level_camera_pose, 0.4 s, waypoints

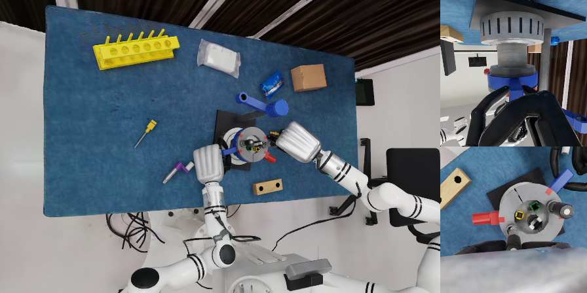R 528 758 69, -6 100 -7, -84 -1 54, 18, tips -9 99 114, -28 115 144, -26 72 85, -38 80 64, -56 81 57. L 415 849 43, 92 22 33, -34 -1 94, 17, tips 21 98 106, 48 121 136, 41 79 83, 54 82 67, 68 86 54. Camera 967, 42 91 6, 91 -42 0
R632689267494600493416499554018t500500500i500500500m500500500r500500500l500500500 L604712261592522533466499594017t500500500i500500500m500500500r500500500l500500500

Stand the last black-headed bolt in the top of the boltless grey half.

R632689267497600491401498514000 L604712261592522533466499594000
